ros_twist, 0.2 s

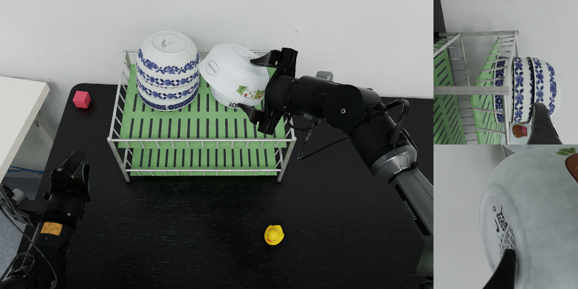R 424 -82 355, 64 56 -52, -73 25 -63, 75. L 306 238 261, 99 -5 -12, 11 -8 99, 39. Camera -12 -17 859, 52 0 -85, 1 -100 1

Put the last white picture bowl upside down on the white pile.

right_twist: {linear: {x: 0.096, y: -0.047, z: -0.040}, angular: {x: -0.56, y: -0.45, z: -0.02}}
right_gripper: {position: 0.050}
left_twist: {linear: {x: 0.000, y: 0.001, z: -0.002}, angular: {x: 0.00, y: 0.00, z: 0.00}}
left_gripper: {position: 0.040}
